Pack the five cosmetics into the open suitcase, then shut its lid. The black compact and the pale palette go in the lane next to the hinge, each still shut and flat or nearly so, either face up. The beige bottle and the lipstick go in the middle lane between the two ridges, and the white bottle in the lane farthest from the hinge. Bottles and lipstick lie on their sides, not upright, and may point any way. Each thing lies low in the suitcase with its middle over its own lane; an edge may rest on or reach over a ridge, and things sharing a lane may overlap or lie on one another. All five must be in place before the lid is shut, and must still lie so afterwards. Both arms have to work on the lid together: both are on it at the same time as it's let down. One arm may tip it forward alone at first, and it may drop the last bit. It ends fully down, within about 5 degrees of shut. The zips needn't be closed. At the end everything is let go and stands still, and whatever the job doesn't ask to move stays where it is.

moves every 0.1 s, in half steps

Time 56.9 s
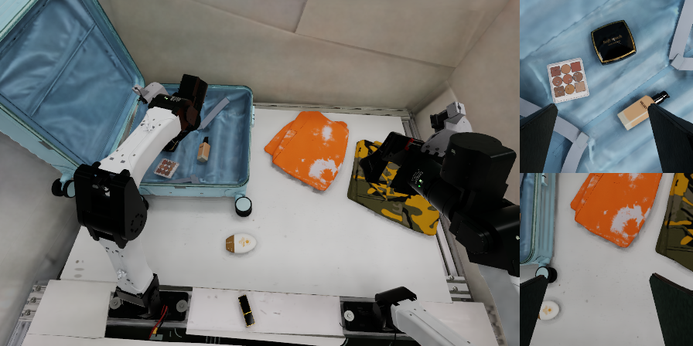C557 R570623338484544588595532501095 L437663391442564550560492580084

L608514403492608506500
L610520409494616506500
L612514415496620504500
L613512421498622504500
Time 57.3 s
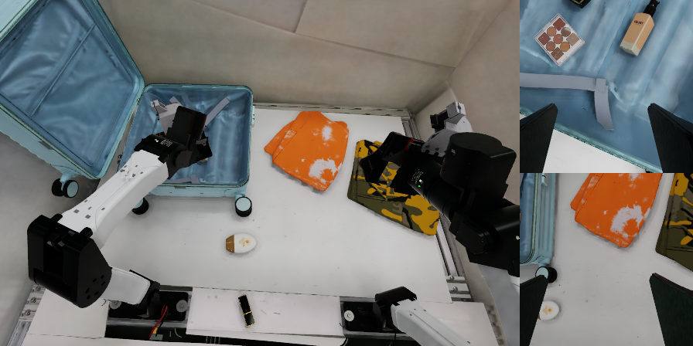C557 R570623338484544588595532501095 L452664370476567570594498534084

L612518417498624504500
L612522413496626506505
L612524409496628506505
L612526405496628506500
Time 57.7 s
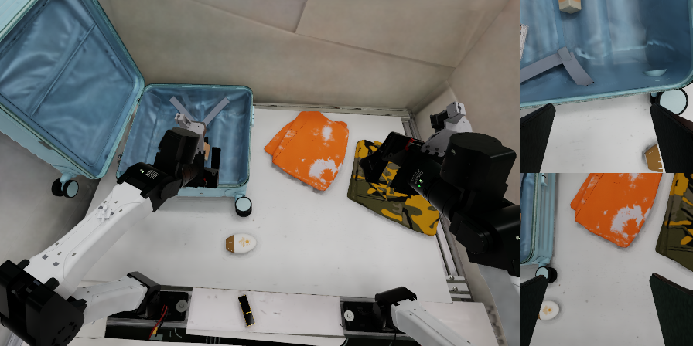C557 R570623338484544588595532501095 L465664356515569571598500479088

L612530399496628506500
L609536391494630506500
L607540383492630506500
L603552377492628506500
